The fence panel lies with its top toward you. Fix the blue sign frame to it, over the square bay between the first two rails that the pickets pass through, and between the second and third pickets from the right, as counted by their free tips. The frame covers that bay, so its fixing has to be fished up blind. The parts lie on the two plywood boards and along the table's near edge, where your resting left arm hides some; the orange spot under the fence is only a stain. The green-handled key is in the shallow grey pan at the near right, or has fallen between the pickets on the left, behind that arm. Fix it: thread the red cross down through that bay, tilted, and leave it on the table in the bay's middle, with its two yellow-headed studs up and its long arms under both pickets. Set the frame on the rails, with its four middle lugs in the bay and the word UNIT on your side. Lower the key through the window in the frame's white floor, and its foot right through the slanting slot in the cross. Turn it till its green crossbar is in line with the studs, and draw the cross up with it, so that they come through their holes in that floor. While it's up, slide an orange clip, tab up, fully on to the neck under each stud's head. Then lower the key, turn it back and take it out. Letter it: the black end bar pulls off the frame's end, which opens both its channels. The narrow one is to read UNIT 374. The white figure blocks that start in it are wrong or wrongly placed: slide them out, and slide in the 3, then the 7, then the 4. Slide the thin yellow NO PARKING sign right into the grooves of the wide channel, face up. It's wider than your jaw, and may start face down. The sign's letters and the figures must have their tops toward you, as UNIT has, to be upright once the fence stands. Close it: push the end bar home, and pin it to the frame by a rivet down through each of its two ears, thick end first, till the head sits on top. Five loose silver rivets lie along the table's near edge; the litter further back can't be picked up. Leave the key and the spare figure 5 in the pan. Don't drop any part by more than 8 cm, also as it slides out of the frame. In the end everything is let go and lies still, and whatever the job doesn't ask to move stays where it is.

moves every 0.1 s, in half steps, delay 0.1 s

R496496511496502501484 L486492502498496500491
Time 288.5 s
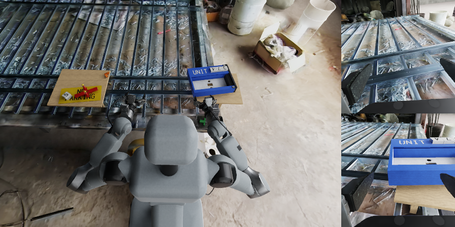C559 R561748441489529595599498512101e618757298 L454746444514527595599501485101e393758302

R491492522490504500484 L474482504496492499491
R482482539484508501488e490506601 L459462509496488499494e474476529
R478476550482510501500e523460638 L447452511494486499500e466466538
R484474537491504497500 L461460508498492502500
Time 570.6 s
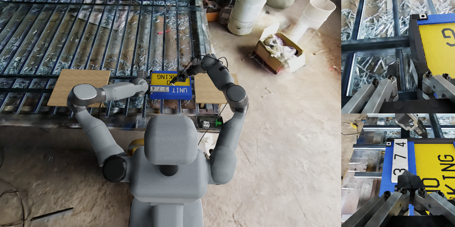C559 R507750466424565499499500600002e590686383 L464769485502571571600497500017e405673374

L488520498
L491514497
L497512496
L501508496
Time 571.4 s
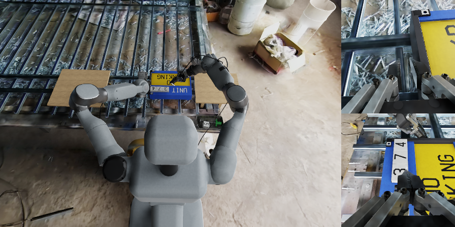C559 R507750466424565499499500600002e591686383 L464771485500571571600498501015e406674375

L503508493
L503508493
L503508493
L503508493
L503508495
L503506495
L503506495
L503506495
L503506495
L503506495
R494496499503504504499 L497498494
R489494496503508508499 L489490494
R480488487502510514499 L473472496
R471484483505514517499 L457458499
R464480478506518521499 L460462488502512500509
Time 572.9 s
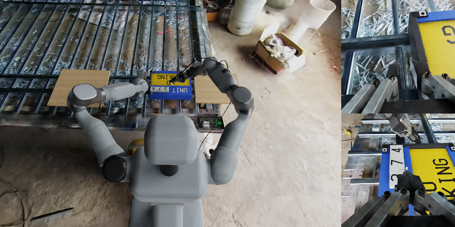C559 R505748467420559508507497600002e597686379 L463768484502571570600498499016e403672373

R457476471506520525499 L475476474503526495509
R452480467509522527499 L478490463503530495515
R451486463509522527499 L481496461505532495511
R449492464507520527499 L485498458507534493513
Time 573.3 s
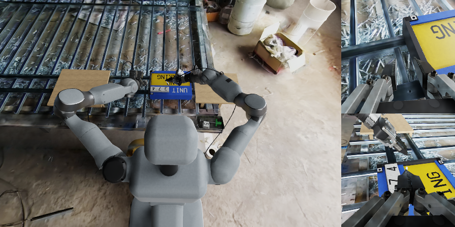C559 R498742465414542528527492596002e610689372 L462762479520569570597494478029e393671364

R450496466507520529499 L481500459507532493508
R454506467507522527499e523556480 L479500461507532495511
R456514467507522527499 L482498462509532494508
R452514467507522529499 L480496465511530492511
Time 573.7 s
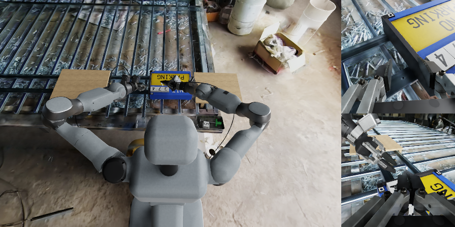C559 R489741462414522546546492589002e616697367 L463761469543563565587491451043e384673354

R454522469507522527499 L478498467513528492508
R454524469506520523499 L478500467513528492511
R457526471504518522499 L480504465513528492508
R470530479503510516499 L479502469515526491511
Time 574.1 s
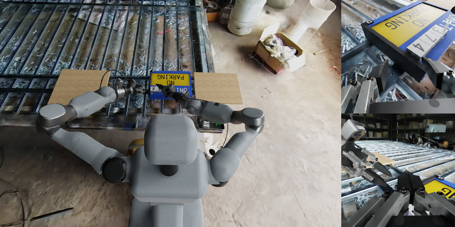C559 R481744457423500563563498577002e613710368 L464759459566551555568491427057e378677347

R479536485501504508499 L479504471513524492508
R496524499e493532497 L478508487508512497505
R496522499e497530492 L478508491508510497509
R500520502 L485502484509514494508
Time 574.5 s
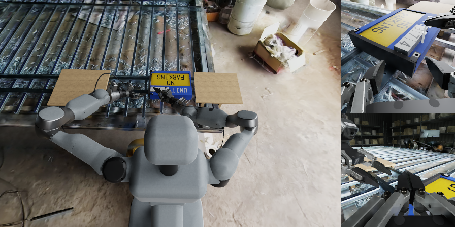C559 R479748455424497565565499576002e611716368 L463759454576544548556493418065e377680345

R502524502 L480506489508510497506
R498514500 L481504497506504499500
R496508499 L485502496506504499508
R496506499 L487502492506506497508
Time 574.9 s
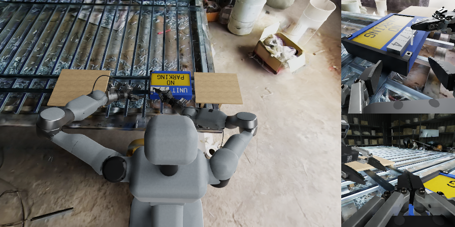C559 R479751456424497565565499576002e610719368 L463758450582538543548496412074e377682346

R496506499e501516494 L485504492508508497506
R498504498e501518492 L485504494508508497500
L485504496506506497500
L488504502
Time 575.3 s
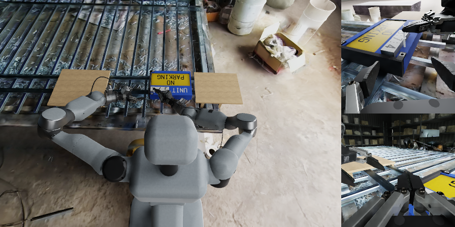C559 R479751456424497565565499576002e610720367 L463758448586534538541499409080e377683347

R498504498 L487504506
R498504498 L489502508
L489502508
L489502506
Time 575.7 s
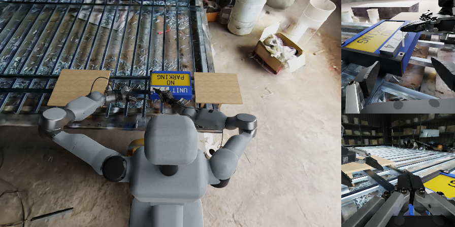C559 R479751456424497565565499576002e611721367 L463758447587533538540499408080e377684347

L489502506
L489502506
L489502506
L489502506
L489502506
L491502506
L494502503
L496502501
hold
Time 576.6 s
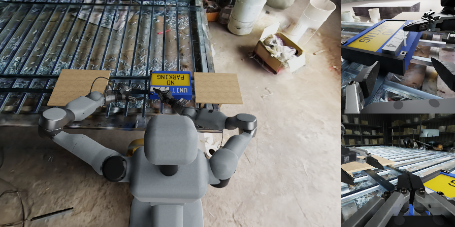C559 R479751456424497565565499576002e610721367 L462759448586533539541499409080e377684347

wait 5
R492502499500500502499
R484502499503500504499
R480502499503498506499
R482504501
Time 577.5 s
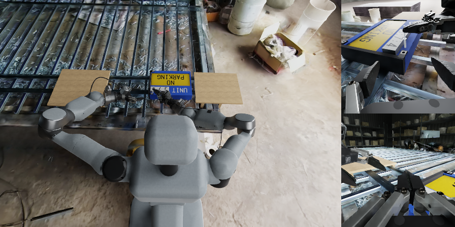C559 R476751455423495564564500577002e609722368 L461759448586533539541499409080e377684347

R490502504502500502499e491524495
R498504502e496524490
R505510503
R502512502
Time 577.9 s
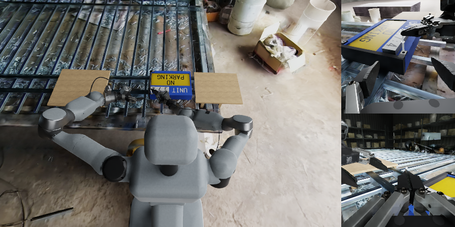C559 R474753455423494564564499577002e607726367 L461759448586533539541499409080e377684347

R500510500
R500510500
R500512500e498520490
R500508498e498518490
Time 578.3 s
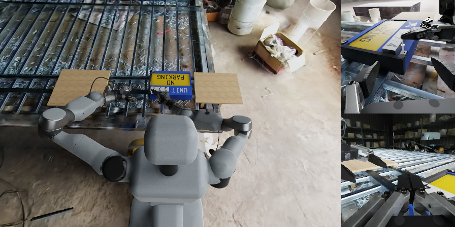C559 R474755455423493563564499577002e606727367 L461759448586533539541499409080e377684347

R502504502
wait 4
R500504500
R500512500
R500512498
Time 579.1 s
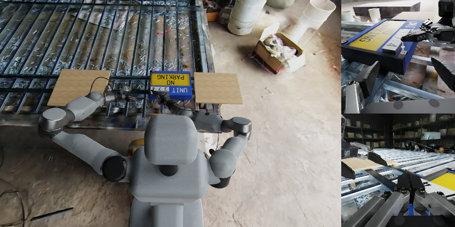C559 R474756456423493564564499577002e606730366 L461759448586533539541499409080e377684347

R502514500
R500514500e496522490
R500516498e498524488
R502508500498502502515
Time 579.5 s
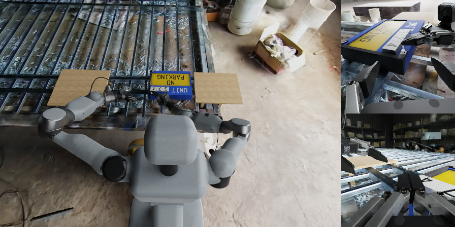C559 R474758455423493564564499577002e606732365 L461759448586533539541499409080e377684347

R500502502500500502515
R500500500500500500512
hold
hold
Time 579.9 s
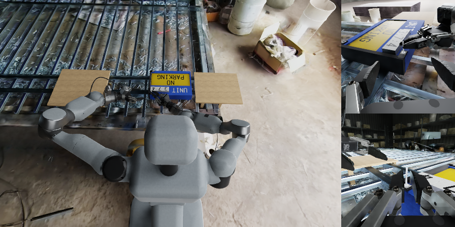C559 R474759455423493564564500577015e606733364 L461759448586533539541499409080e377684347

hold
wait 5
R507496495 L498498488496496503492
R514494489 L498498474493492505492
R525488482 L498496454489486506494
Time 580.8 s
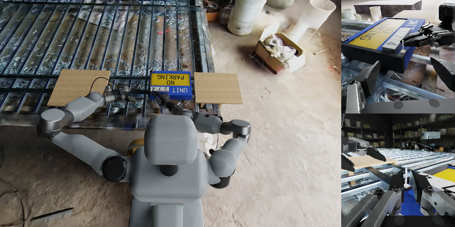C559 R476758455423493564564500577016e608732363 L460759446584536541545498411074e374683342

R530484475 L500494439487484506500
R533474503495498495517 L502494437485484507493
R530464534492494489517e525470494 L503498445485482509494
R532448549494494489511e520466499 L504498451487484508500
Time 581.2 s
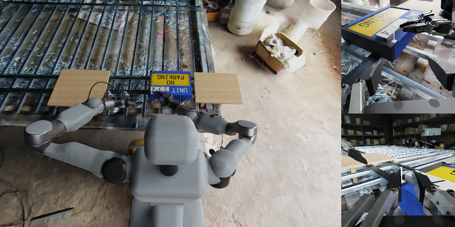C559 R481756454422498563563500578025e613728361 L458760437576545547556493417069e369683329

R538462561494498489517 L505502459487486506495
R539476565492496487514 L503508467487484506495
R542480568491496485510 L501512469485484507500
R532482549496498490500 L505506479490490504500
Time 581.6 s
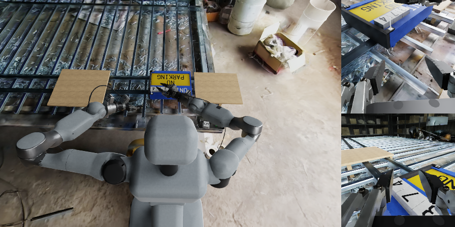C559 R488751464420510559559500581044e615721362 L457762429566555551567488426063e366687317

R530490548494498491515 L503506483493490505500
R533504555490496487514 L496514478487484508500
R540494572492496487510 L499514472485484507500
R529496550494498491500 L505504481492492503500
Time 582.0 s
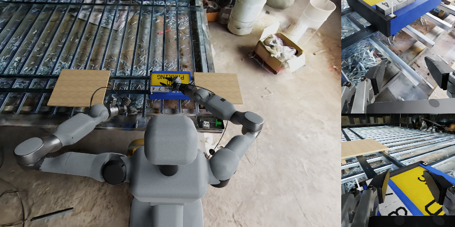C559 R495750476419522554556500583059e613716366 L456766424556564552576486436062e366689313

R528506548494498491512 L501510480489488506493
R529520550492494487511e470496525 L493522473482478511493
R528512548494500491508e477498520 L502512475487486508495
R528512546495502493512 L504514475487486508495
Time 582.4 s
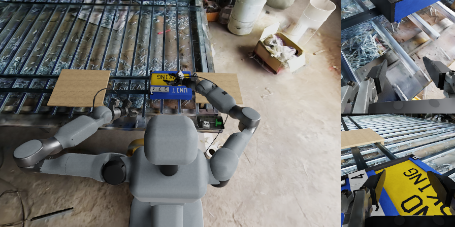C559 R501752485420530552554500584070e609713371 L455769420547572552583485447056e366689312

R523526541492496491510 L493526473482476511500
R517518532497498494507 L498532466478476514494
R513506518 L498534466476476514495e516444562
L499534470478476514493e523434575
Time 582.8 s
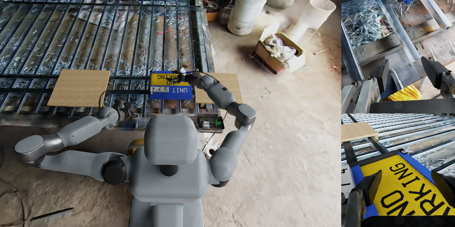C559 R504755490420535550553500585079e605712373 L453774415532582549592485465051e367685318

R496500499 L493536473478476516495
R496500499 L494538479478476516493
L496540487480478513495
L494540501484482511492
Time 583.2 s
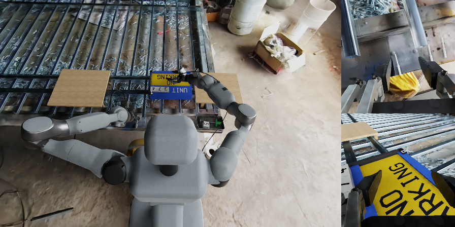C559 R504755490420535550553500585080e605712374 L452782410514591539599491485043e373673334

L493536509485484509494
L494530511489488508500
L496524513493492505493
L497520509495492505493
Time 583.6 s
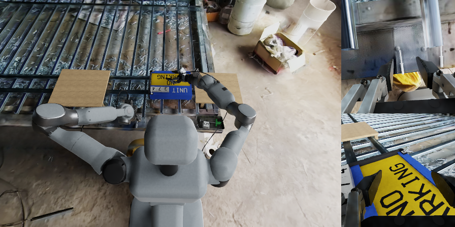C559 R504755490420535549553500585080e605712374 L451789411505595531600496496036e380669346

L497516509495494505495
L501514508494496503500
L497514509496494503500
L497514509496494503500
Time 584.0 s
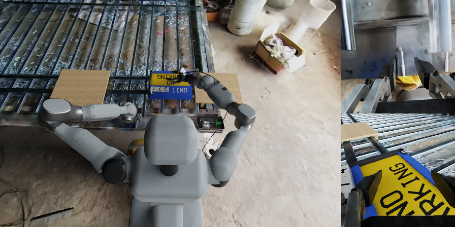C559 R504755490420535549553500585080e605712374 L450792413501596528600499501030e384669352

L499512506496496503500
L501506506e499514506
Le494514499
hold
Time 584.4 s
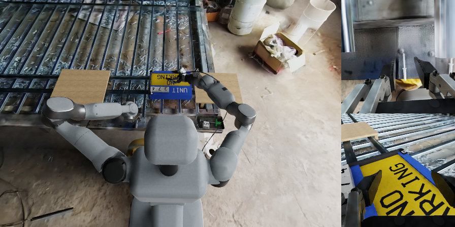C559 R504755490420535549553500585080e605712374 L450794413499596526600500504030e385670355

hold
hold
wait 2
L498510502492502499488
L498520502488502498488
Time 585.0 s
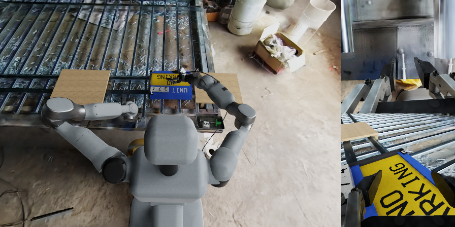C559 R504755490420535549553500585080e605712374 L450794413499597525600500503028e385671355

L499520508490502500492
L501518504490502500500
L501514504492502499500e504516512
L499508504e496518503
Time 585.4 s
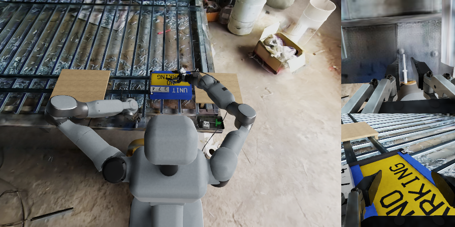C559 R504755490420535549553500585080e605712374 L450798414500599516600500501019e387672358

L500510502496500501500
L502512500494500499500
L502514500492500499500
L502508500496500501481
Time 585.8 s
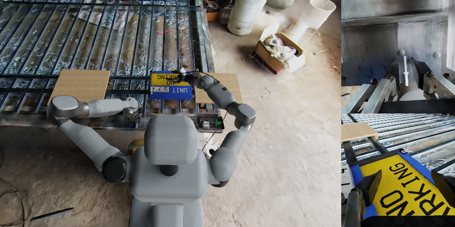C559 R504755490420535549553500585080e605712374 L450800414500599513600500501019e387674359

L500508498498500500481
L497508494498500500490
L497506494
L497506494
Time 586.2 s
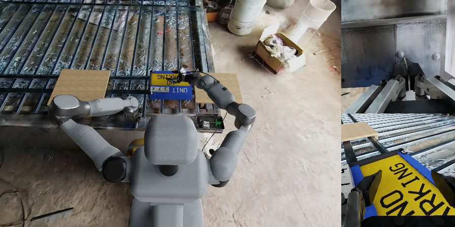C559 R504755490420535549553500585080e605712374 L450800415501599513600499501002e388674360

L497506496
L497506496
L497506494
L497506494
L497506496
L497506496
L497506494
L497506494
L497506496
L497506494
L497506494
L497506496
L497506496
L497506494
L497496494
L497486496
L500466498
L502454500
L508434513508502497499
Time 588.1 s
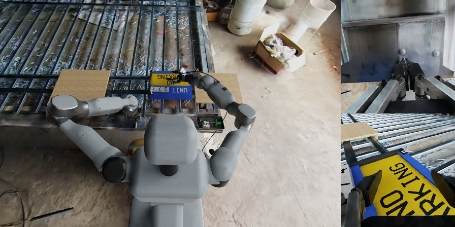C559 R504755490420535549553500585080e605712374 L449796414500599512600500501002e387672358

L514422524512504496499
L523412543519508493499
L530408558527510490499
L531416566531510489499
